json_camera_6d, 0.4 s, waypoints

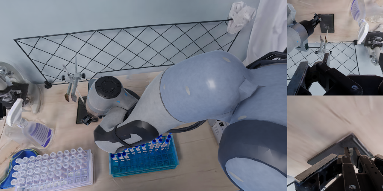R -218 84 776, -36 31 88, -55 69 -47, 13. L -336 39 373, -7 6 100, -99 12 -7, 88. Camera 735, 0 -55 -84
{"right": {"position": [-0.218, 0.084, 0.776], "rotation": [0.754, 0.652, 0.079, -0.547, 0.690, -0.474], "gripper": 0.013}, "left": {"position": [-0.336, 0.039, 0.373], "rotation": [0.121, 0.991, -0.048, -0.990, 0.117, -0.073], "gripper": 0.088}}

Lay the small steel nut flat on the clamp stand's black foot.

{"right": {"position": [-0.231, 0.084, 0.786], "rotation": [0.751, 0.653, 0.101, -0.544, 0.698, -0.465], "gripper": 0.000}, "left": {"position": [-0.336, 0.039, 0.373], "rotation": [0.121, 0.991, -0.048, -0.990, 0.117, -0.073], "gripper": 0.088}}
